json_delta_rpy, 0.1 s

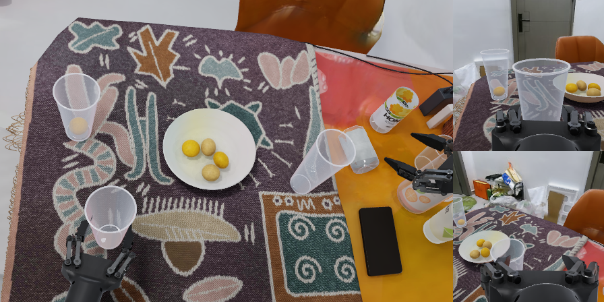R 489 -321 231, 71 50 -50, 57 -82 1, 88. L 421 178 84, 92 -30 -25, -31 -95 0, 64. Camera 153 212 865, 44 -28 -85, -12 -96 25

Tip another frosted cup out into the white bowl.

{"right": {"grip": 1.00}, "left": {"position": {"x": -0.7, "y": 0.4, "z": -3.2}, "grip": 0.66}}
